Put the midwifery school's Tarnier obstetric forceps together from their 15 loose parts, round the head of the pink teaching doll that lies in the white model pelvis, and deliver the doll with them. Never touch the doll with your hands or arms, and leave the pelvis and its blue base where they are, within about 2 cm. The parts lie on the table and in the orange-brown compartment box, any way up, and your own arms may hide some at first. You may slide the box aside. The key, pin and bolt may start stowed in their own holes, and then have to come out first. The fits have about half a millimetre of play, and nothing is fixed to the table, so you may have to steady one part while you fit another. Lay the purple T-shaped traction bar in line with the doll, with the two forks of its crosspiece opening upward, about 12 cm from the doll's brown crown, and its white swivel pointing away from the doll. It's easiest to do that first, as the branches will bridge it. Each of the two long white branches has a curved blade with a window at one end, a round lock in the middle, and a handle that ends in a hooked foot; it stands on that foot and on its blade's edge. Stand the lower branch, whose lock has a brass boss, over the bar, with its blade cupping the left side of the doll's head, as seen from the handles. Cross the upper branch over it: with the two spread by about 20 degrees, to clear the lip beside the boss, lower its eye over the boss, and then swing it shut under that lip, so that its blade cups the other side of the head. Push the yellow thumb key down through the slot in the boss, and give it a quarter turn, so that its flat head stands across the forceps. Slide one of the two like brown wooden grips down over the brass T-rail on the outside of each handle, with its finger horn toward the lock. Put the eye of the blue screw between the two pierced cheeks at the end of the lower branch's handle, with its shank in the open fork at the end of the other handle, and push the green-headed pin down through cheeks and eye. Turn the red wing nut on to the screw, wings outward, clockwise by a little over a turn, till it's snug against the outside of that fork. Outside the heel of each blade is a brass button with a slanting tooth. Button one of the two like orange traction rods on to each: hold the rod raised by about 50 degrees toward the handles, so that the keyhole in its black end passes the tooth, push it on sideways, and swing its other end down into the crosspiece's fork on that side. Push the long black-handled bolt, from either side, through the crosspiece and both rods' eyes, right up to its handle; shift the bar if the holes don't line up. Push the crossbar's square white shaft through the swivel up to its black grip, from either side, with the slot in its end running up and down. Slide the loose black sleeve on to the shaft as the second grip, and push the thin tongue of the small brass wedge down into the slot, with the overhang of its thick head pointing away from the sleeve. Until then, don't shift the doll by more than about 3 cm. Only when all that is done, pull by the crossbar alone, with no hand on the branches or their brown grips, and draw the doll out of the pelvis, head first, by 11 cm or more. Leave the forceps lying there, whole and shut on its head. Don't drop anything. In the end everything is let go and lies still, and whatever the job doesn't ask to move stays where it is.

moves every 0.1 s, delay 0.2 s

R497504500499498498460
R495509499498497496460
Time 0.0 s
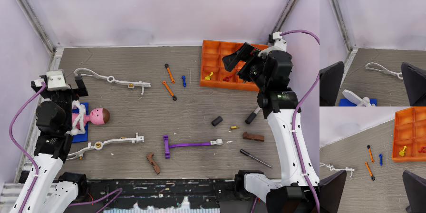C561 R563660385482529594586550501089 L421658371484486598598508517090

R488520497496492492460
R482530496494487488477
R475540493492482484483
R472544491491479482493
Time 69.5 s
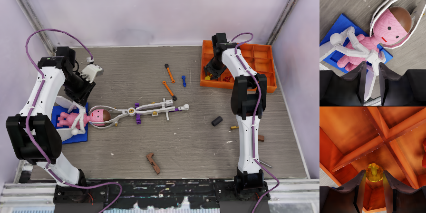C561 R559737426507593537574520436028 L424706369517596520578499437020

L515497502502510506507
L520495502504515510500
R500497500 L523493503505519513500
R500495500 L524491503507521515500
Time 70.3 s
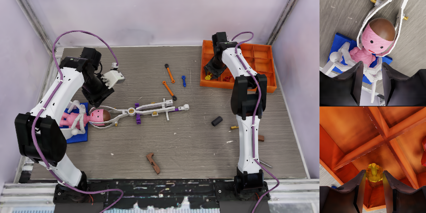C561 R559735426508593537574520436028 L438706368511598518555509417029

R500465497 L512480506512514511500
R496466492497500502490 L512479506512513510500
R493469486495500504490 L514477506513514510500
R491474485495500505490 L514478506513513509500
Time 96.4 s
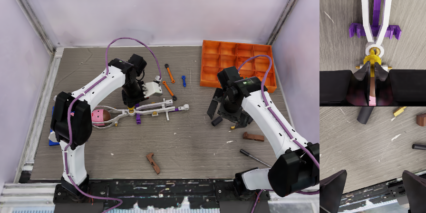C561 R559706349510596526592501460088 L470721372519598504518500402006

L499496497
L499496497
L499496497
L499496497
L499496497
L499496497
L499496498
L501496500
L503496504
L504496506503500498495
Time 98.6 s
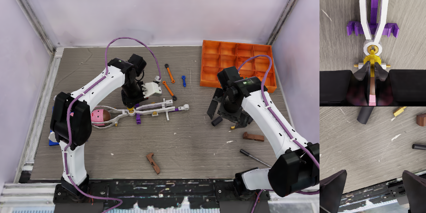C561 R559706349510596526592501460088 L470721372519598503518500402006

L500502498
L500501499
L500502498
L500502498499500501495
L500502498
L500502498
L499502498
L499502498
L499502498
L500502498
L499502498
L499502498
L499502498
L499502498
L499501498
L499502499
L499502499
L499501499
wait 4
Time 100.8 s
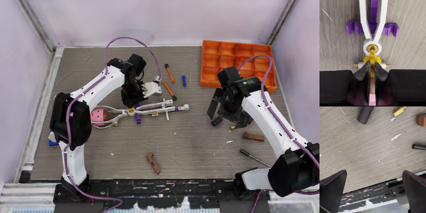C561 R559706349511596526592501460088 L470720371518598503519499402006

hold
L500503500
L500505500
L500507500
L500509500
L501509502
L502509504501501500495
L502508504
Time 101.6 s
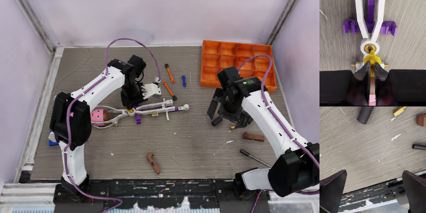C561 R559706349510596526592501460088 L469721370517598502519498402006

L502508504
L502508504
L502508504
L502508504
L502508504
L502508504
L502508504
L502507504
L502506504
L502505504
L503505504
L503504504
L503503504
L503502504
L503502504
L504502505
L505502505
L505503506
L505503506
L505504506
L505505506
L504505505
L504506505
L504507505
L504508504
L503508504
L503509504
L503509504
L503509504
L503509504
L503509504
L503509504
L503509504
L503509504
L503509504
L502506503
L501503502
L500501500
L499498499
L501497502
L503496504
L503496504
L503496504
L503496504
L503496504
L503497503
L502498501
hold
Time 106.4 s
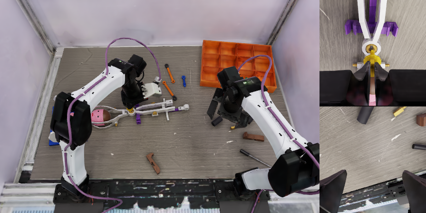C561 R559706349511596526592501460088 L469721371517598502519499402006

hold
hold
hold
hold
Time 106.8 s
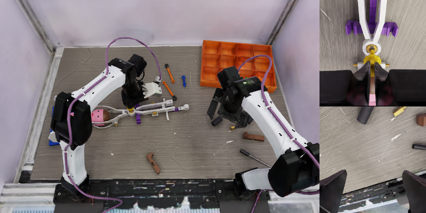C561 R559706349511596525592501460088 L470721371517598502519499402006

R500492500
R499484501
R495473504502494499500
R491464509504488498500
R486471512506482496500
R483482512506477494500
R482492512507474493500
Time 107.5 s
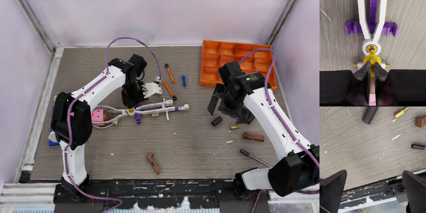C561 R558698351509595530593503464088 L470721371517598502518499402006

R481494516509474493500
R479492522512474493500
R476491524513474494500
R474490524514474494500
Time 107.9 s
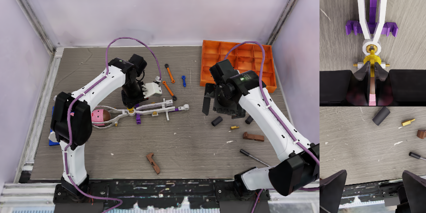C561 R551695353505593537600498491088 L470721371517598502518499402006

R473490524514474494500
R471488524515474494500
R470488524516474494500
R468487523516474494500
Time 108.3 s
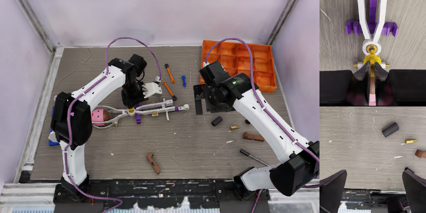C561 R544694356499589546598493516088 L470721371517598502518499402006

R467486522517474494500
R466485520517475493500
R465485518517475493500
R463484516517476493500
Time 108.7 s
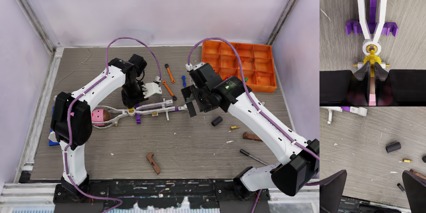C561 R536691359491583554592485537089 L470721371517598502518499402006

R462483516518476494500
R461482514518477494500
R460481513519477495500
R460480510519477495500
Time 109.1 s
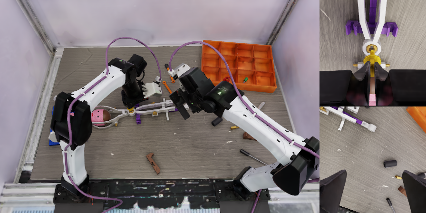C561 R525687360481576562577472557089 L470721371517598502518499402006

R459479508520477495500
R458479506520478494500
R457478504520478495500
R456480502521479494500
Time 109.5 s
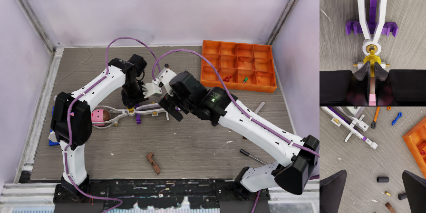C561 R514683360469567567560459569089 L470721371517598502518499402006

R456483500521479494500
R455491498521480493500
R455495496520480492500
R455501495521481492500
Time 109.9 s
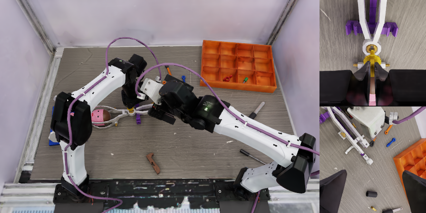C561 R503679357458559569540443572089 L470721371517598502518499402006

R455504493521482492500
R458511490521483491500
R460515489521483491500
R470508494516488495500
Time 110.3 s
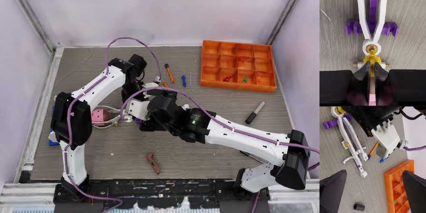C561 R492685352451554569517429568089 L470721371517598502518499402006

R473510492516489495500
R474510490516489496500
R477510490514491497500
R478518486514490495500
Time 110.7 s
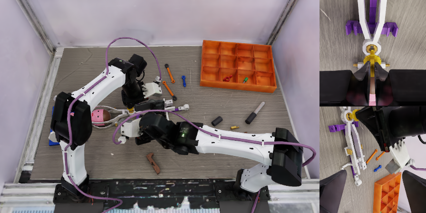C561 R486692348447551568499419559089 L470721371517598502518499402006

R479518487515490495500
R481517487514491496500
R484517489511493498500
R487512495509496502500
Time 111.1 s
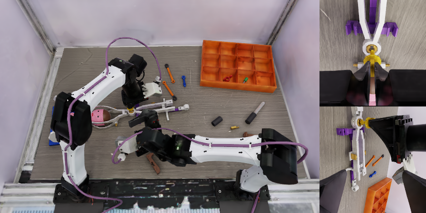C561 R482702342445550567483415549089 L470721371517598502518499402006

R489509498507498504500
R490508498506498505500
R490506498505498505500
R491503497504498505500
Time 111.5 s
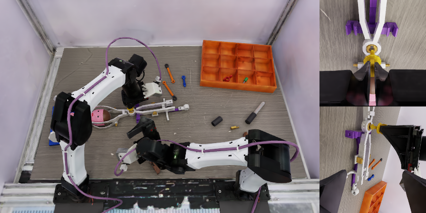C561 R481709341444548568478413544089 L470721371517598502518499402006

R491502498503499505500
R491501498503499504500
R491503497503499504500
R493505497503499503500
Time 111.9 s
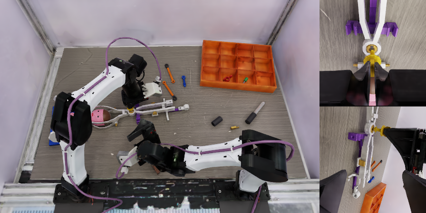C561 R481711340443547568478412542089 L470721371517598502518499402006

R493503497502499503500
R493499498502500504500
R493496499502500504500
R493496499502500504500
